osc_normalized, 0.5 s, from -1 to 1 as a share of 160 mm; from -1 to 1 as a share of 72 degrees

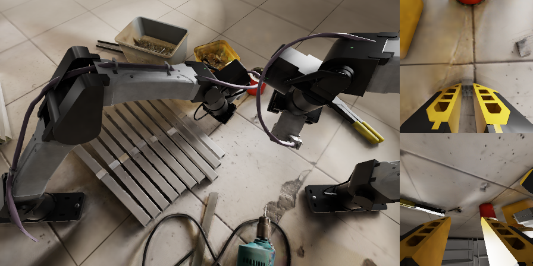R 210 -248 129, 41 -18 -89, 40 92 -1, 50. L 282 -95 14, 31 -30 -90, -71 -70 -1, 16. Camera -86 0 547, 49 -2 -87, -3 -100 1

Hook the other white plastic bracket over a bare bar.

[0.017, 0.015, -0.043, 0.118, -0.054, -0.258, -0.07, -0.009, 0.026, 0.306, 0.005, 0.003, -0.001, 1.00]
